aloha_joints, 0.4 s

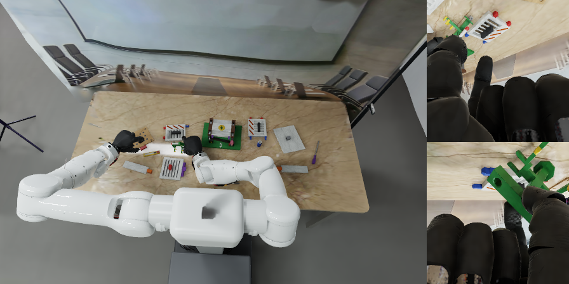R joints -37 -88 -24 -65 11 38 -51, 470 167 67, 24 78 -58, -95 6 -32, 14, tips 13 -134 184, 13 -157 185, -3 -130 114, 11 -124 105, 25 -126 96. L joints 94 19 -48 -108 19 -11 41, 381 359 210, 8 -44 -90, 97 -18 17, 24, tips -14 140 200, -13 162 187, -25 138 99, -4 131 97, 12 130 94. Camera -166 -34 1308, 47 3 -88, 5 -100 -1
[1.641, 0.328, -0.832, -1.881, 0.333, -0.191, 0.710, 0.23, -0.014, 0.140, 0.200, -0.013, 0.162, 0.187, -0.025, 0.138, 0.099, -0.004, 0.131, 0.097, 0.012, 0.130, 0.094, -0.640, -1.534, -0.420, -1.131, 0.195, 0.656, -0.894, 0.14, 0.013, -0.134, 0.184, 0.013, -0.157, 0.185, -0.003, -0.130, 0.114, 0.011, -0.124, 0.105, 0.025, -0.126, 0.096]

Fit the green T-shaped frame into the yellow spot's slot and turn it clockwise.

[1.641, 0.328, -0.832, -1.881, 0.333, -0.191, 0.710, 0.25, -0.013, 0.141, 0.200, -0.013, 0.161, 0.187, -0.025, 0.138, 0.099, -0.004, 0.131, 0.097, 0.012, 0.130, 0.094, -0.604, -1.507, -0.410, -1.213, 0.202, 0.702, -0.879, 0.00, 0.013, -0.134, 0.184, 0.013, -0.157, 0.185, -0.003, -0.130, 0.114, 0.011, -0.124, 0.105, 0.025, -0.127, 0.096]
